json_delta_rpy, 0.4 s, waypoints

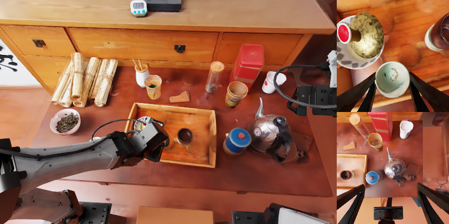R 268 -349 312, 47 0 -88, -1 -100 -1, 98. L 238 80 55, 47 -14 -87, -29 -96 0, 60. Camera -17 -1 709, 53 4 -85, 5 -100 -1

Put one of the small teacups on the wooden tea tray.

{"right": {"position": {"x": 0.0, "y": 0.0, "z": 0.1}}, "left": {"position": {"x": -0.3, "y": -1.2, "z": -11.2}, "rotation": {"roll": 0.2, "pitch": 0.2, "yaw": 0.1}, "grip": 0.58}}
